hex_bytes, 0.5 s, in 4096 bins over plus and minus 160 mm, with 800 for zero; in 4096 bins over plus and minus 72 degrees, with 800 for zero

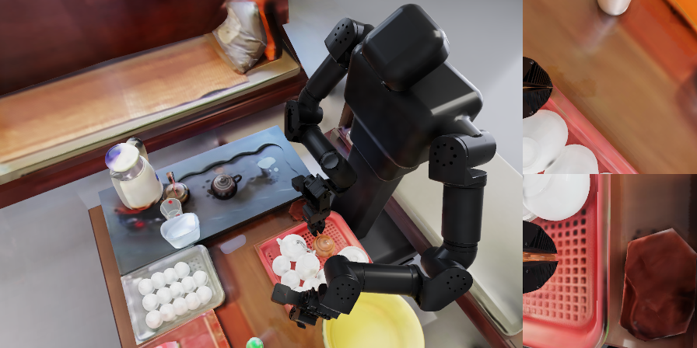R 199 1164 517, 10 97 -22, 89 1 47, 8. L 105 1178 234, -24 97 6, 29 1 96, 0. Camera 1223, 0 83 55, 100 0 0

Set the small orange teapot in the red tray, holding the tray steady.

7A27BC8BF800800800FFF800800800800800800FFF
